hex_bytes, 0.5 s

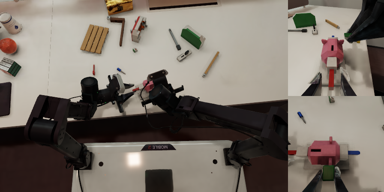R 50 804 307, -26 72 65, 93 0 37, 15. L -53 827 315, 91 25 33, 35 -2 -94, 29. Camera 902, 0 95 33, 100 1 0

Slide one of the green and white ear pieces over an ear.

7FC809804800800800FFF800800800800800800A71
